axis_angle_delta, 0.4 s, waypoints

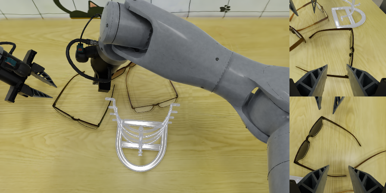R 401 117 128, -1 38 -92, 100 2 -1, 30. L 371 243 98, -19 -66 -73, -96 27 1, 29. Camera 99 -10 849, 32 0 -95, 0 -100 0

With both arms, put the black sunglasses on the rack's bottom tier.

right position: -3.8 5.4 -2.0; rotation: -0.50 -0.01 0.87 13.5; gripper: 2.9
left position: -2.1 0.6 -2.2; rotation: 0.17 -0.02 -0.99 14.7; gripper: 2.9
